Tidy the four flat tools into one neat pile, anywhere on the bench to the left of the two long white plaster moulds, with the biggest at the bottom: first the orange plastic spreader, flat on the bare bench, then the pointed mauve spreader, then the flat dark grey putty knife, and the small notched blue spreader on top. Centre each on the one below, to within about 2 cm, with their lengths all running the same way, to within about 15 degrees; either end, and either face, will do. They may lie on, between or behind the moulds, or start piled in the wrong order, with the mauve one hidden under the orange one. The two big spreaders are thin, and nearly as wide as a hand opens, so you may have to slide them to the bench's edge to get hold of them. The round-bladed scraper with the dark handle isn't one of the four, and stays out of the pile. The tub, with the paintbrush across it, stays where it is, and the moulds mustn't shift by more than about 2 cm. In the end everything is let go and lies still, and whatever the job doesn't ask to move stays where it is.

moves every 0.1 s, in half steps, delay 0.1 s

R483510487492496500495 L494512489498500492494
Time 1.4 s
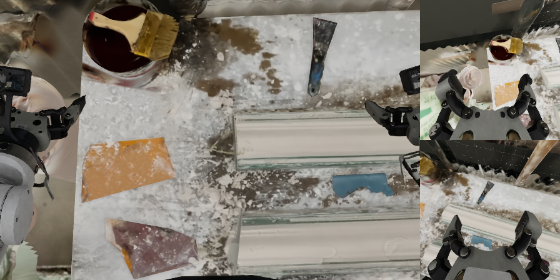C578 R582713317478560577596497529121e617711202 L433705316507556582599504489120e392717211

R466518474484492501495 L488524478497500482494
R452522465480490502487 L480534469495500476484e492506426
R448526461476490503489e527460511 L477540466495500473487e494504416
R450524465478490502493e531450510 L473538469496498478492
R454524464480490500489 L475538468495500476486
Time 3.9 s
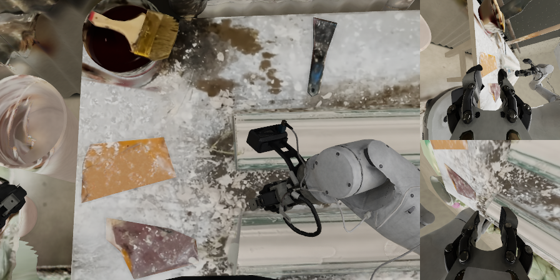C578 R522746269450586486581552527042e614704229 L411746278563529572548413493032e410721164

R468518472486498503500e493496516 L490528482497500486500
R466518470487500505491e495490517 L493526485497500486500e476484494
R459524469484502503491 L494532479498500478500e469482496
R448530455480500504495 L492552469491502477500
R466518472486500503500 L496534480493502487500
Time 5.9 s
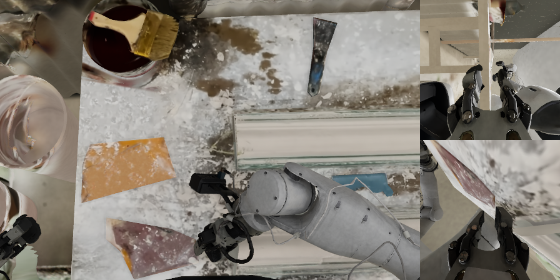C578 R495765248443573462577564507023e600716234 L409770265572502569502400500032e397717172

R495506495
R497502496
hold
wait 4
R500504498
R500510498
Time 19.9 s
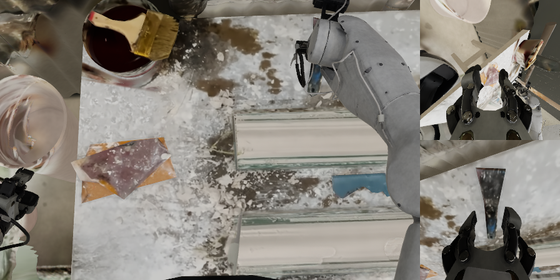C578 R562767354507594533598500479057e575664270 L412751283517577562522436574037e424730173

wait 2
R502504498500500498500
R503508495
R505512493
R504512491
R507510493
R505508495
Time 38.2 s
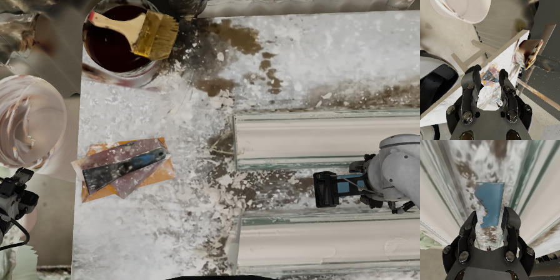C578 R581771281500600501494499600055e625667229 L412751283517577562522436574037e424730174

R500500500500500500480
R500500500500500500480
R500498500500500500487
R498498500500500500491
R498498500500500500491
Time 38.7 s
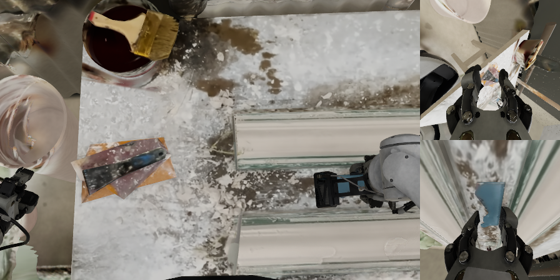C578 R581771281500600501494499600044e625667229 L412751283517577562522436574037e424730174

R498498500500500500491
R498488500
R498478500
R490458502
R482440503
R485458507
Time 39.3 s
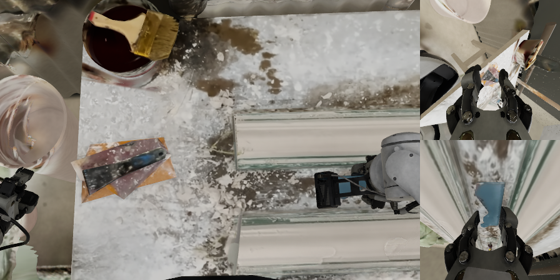C578 R580765280501600499495501600044e625666228 L412751283517577562522436574037e424730174

R495484507
hold
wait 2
R478486502502496500490
R458474504502494500490
R436474506500492502490
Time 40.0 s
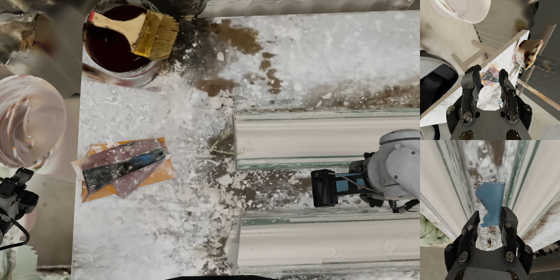C578 R577760280501600500493500600044e625664228 L412751283517577562522436574037e424730174

R431482510500492500490
R430486508500494500490
R427492504500494500490
R427498504500494500490
R427502502500494500490e461506552
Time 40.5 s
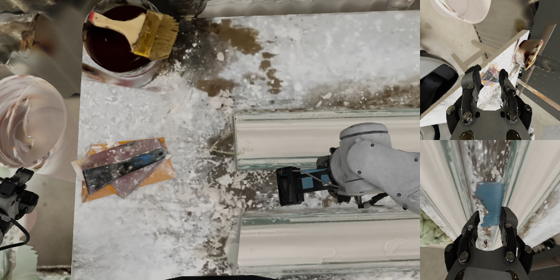C578 R559756282500600501489499599044e618660241 L412751283517577562522436574037e424730174

R429502504e459512551
R425502504498496500490
R428502506500494500490
R428502506
R425502504500496500490
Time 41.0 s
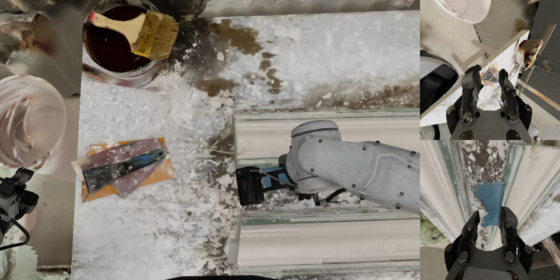C578 R541756284500600501485499599044e606661253 L412751283517577562522436574037e424730174

R425502504500494500490
R427502504
R427502504498496500490e442516536
R428502506e441518532
R425502504500496500490
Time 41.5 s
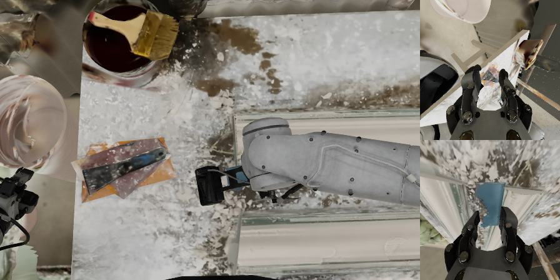C578 R523756285500600501482499598044e592662263 L412751283517577562522436574037e424730174

R423502505
R425502504500496500490
R427502504
R425502504498496500490
R425502504
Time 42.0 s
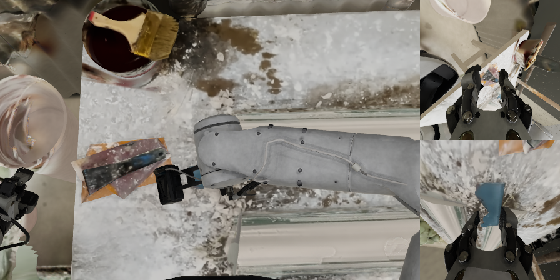C578 R505756287501600501479499598044e575664269 L412751283517577562522436574037e424730174

R425502504500496500490
R425502504
R425502502500496502490
R425502502500496502490
R425502502498496500490e424502497
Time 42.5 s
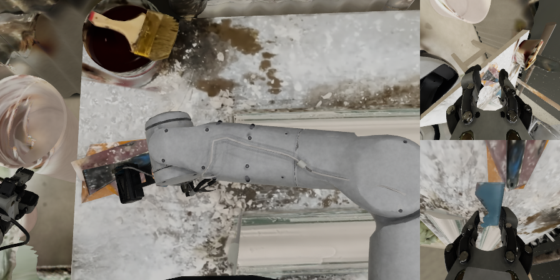C578 R487756288500600502475499597044e558666271 L412751283517577562522436574037e424730174

R425500502e423500493
R428504508502496500490
R428508508
R429512504500496500490
R435528503498496500490
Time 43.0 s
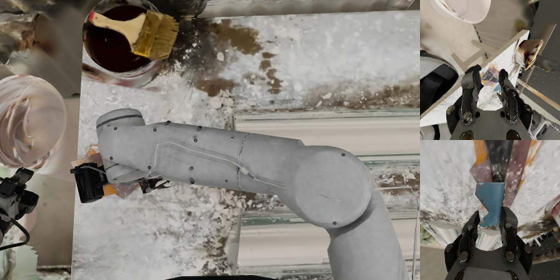C578 R468757290500600502472499596044e540669269 L412751283517577562522436574037e424730174

R441542501498496500490
R447550500
R469536498
R491524498
R500516502
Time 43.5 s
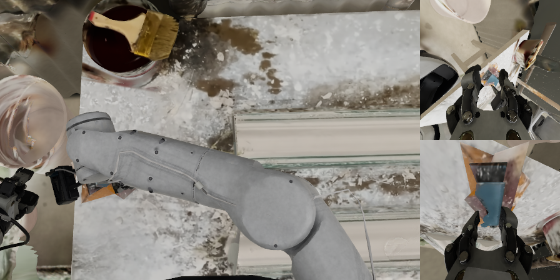C578 R456765290500600501470499595044e525676263 L412751283517577562522436574037e424730174

R500512498
R499508496500498500515
R500504498500498500515
R500502498500498500511
Re502512500
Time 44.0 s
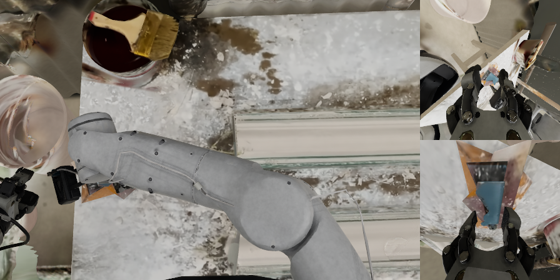C578 R456766291500600501469499595056e525677262 L412751283517577562522436574037e424730174

Re502512500
R497504494
hold
R500486500
R500472500
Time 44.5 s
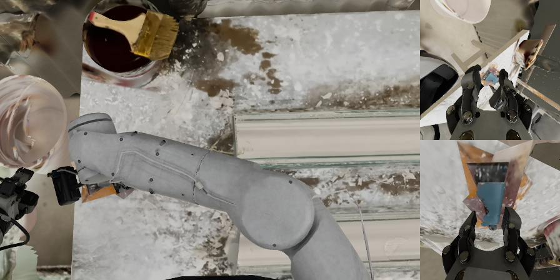C578 R456766290500600501469499595057e526678262 L412751283517577562522436574037e424730174

R498448502
R501434504
R518440507501506504500
R538454509499510506500
R567450511500514508500
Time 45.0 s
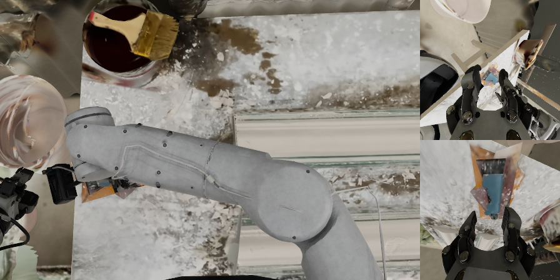C578 R459755290499600500471500596057e532671266 L412751283517577562522436574037e424730174

R582438510498516513500
R588430511499518515500
R588430511499518515500e624444508
R587430509501518514500e619446495
R591430515502518512500
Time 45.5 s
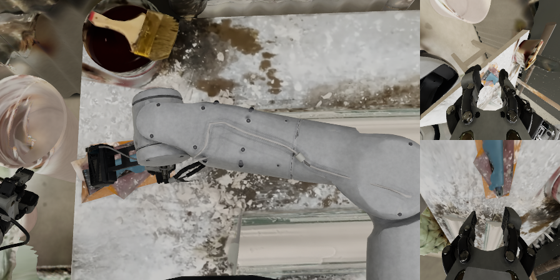C578 R479740291488599498487501599057e559661271 L412751283517577562522436574037e424730174

R553456508502510508500
R513482506
R498496500
R498496502
R498496502
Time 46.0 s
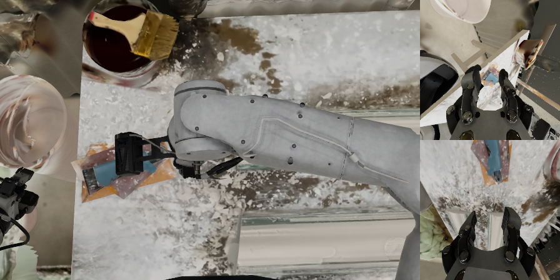C578 R488734292484599499493500600057e572657269 L412751283517577562522436574037e424730174

R499496504
R501496504
hold
hold
hold
hold
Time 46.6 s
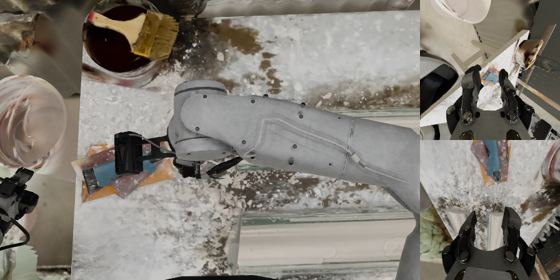C578 R488733292483599500493499600057e572657269 L412751283517577562522436574037e424730174

hold
hold
hold
hold
hold
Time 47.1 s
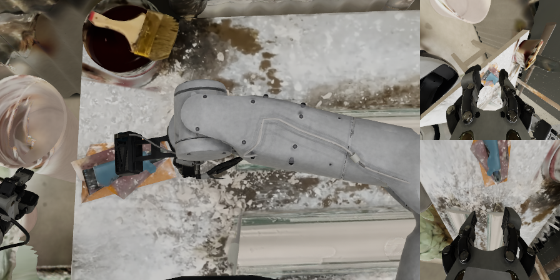C578 R488733292483599500493499600057e573657269 L412751283517577562522436574037e424730174

hold
hold
hold
hold
hold
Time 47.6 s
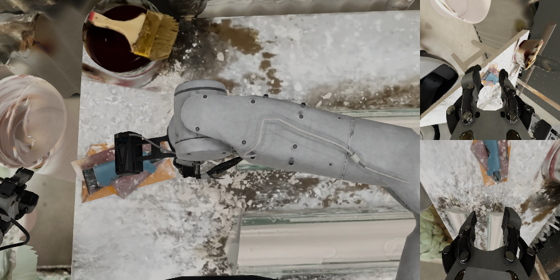C578 R488733292483599500493499600057e573657269 L412751283517577562522436574037e424730174

done
